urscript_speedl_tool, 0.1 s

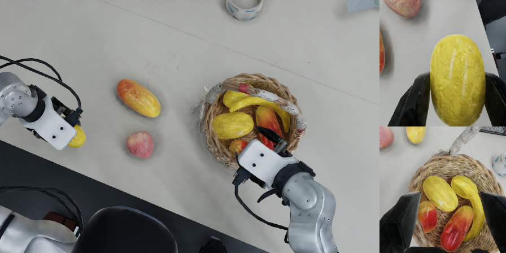R 107 750 153, -47 59 66, 59 -34 73, 56. L -242 822 189, 35 92 -17, -66 11 -75, 43. Camera 921, 0 97 24, 100 0 0

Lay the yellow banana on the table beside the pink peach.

speedl(in_tool([-0.042, 0.029, 0.133, -0.27, -0.74, -0.66]), a=5) # right
rq_move(114) # right
speedl(in_tool([0.000, 0.000, 0.000, 0.00, 0.00, 0.00]), a=5) # left
rq_move(255) # left
